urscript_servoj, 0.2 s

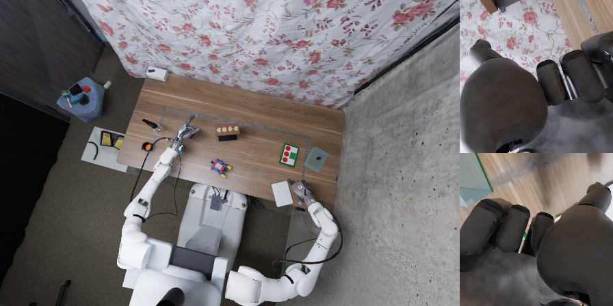R joints -68 -57 19 -80 -70 60 7, 437 -472 40, 8 -15 -99, -89 -46 0, 79, tips -36 -125 236, -35 -219 234, 0 -139 141, 17 -145 132, 34 -150 121. L joints 46 32 23 -72 -36 -17 -3, 661 201 156, 43 -90 10, 84 36 -40, 97, tips -55 117 234, -58 232 229, -8 139 139, 10 147 132, 30 150 125. Camera 310 -83 1305, 19 5 -98, 25 -97 0
servoj([-1.1835, -0.9952, 0.3322, -1.3983, -1.2145, 1.0523, 0.1280]) # right
rq_move(42) # right
set_thumb([-0.036, -0.125, 0.236]) # right
set_index([-0.035, -0.219, 0.234]) # right
set_middle([0.000, -0.139, 0.141]) # right
set_ring([0.017, -0.145, 0.132]) # right
set_little([0.034, -0.150, 0.121]) # right
servoj([0.8076, 0.5519, 0.4083, -1.2630, -0.6203, -0.2991, -0.0544]) # left
rq_move(0) # left
set_thumb([-0.055, 0.117, 0.234]) # left
set_index([-0.058, 0.232, 0.229]) # left
set_middle([-0.008, 0.139, 0.139]) # left
set_ring([0.010, 0.147, 0.132]) # left
set_little([0.030, 0.150, 0.125]) # left

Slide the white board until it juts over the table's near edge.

servoj([-1.1757, -0.9742, 0.3275, -1.3867, -1.1974, 1.0267, 0.1657]) # right
rq_move(38) # right
set_thumb([-0.036, -0.126, 0.236]) # right
set_index([-0.035, -0.218, 0.234]) # right
